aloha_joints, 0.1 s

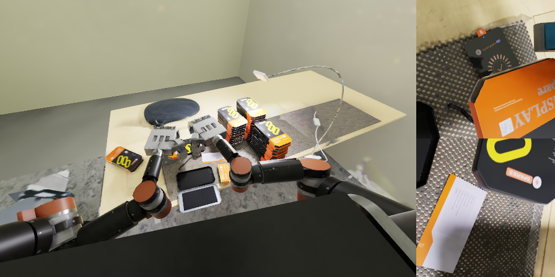R joints 148 -98 -2 72 -29 -64 -88, 569 -47 117, 1 2 -100, -96 26 -1, 115, tips -100 -41 148, -146 -178 140, -118 -196 137, -89 -212 135. L joints -120 -104 -22 72 -121 61 -77, 558 58 108, 3 2 -100, 93 36 3, 77, tips -101 49 144, -128 160 144, -95 170 143, -46 147 130. Torso joints 511. Base. Head -11 49. Camera 125 -14 648, 67 -12 -74, -18 -98 0
[-2.090, -1.821, -0.393, 1.249, -2.111, 1.057, -1.351, 0.53, -0.101, 0.049, 0.144, -0.128, 0.160, 0.144, -0.095, 0.170, 0.143, -0.046, 0.147, 0.130, 2.581, -1.714, -0.031, 1.254, -0.510, -1.118, -1.542, 0.81, -0.100, -0.041, 0.148, -0.146, -0.178, 0.140, -0.118, -0.196, 0.137, -0.089, -0.212, 0.135, 0.511, 0.000, 0.000, 0.000, -0.200, 0.848]

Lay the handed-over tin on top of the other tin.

[-2.111, -1.794, -0.353, 1.280, -2.150, 1.092, -1.360, 0.49, -0.102, 0.049, 0.144, -0.128, 0.160, 0.144, -0.095, 0.170, 0.143, -0.046, 0.147, 0.130, 2.590, -1.688, -0.001, 1.337, -0.485, -1.155, -1.605, 0.82, -0.100, -0.041, 0.148, -0.146, -0.177, 0.140, -0.118, -0.196, 0.137, -0.089, -0.212, 0.135, 0.511, 0.000, 0.000, 0.000, -0.200, 0.848]
